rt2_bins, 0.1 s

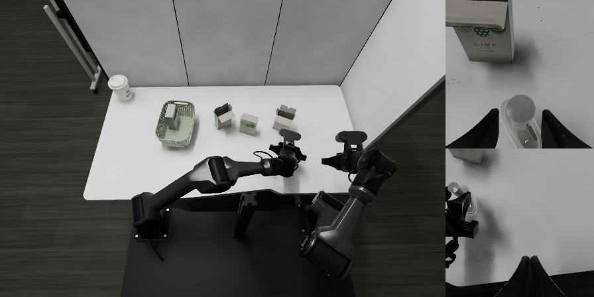R 137 -347 223, 52 -11 -85, -12 -99 6, 0. L 274 -235 78, 70 -30 -64, -39 -92 0, 35. Camera -197 49 934, 48 -1 -88, -3 -100 -1

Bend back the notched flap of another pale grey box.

0 128 128 128 128 128 128 255 128 128 128 128 128 128 162
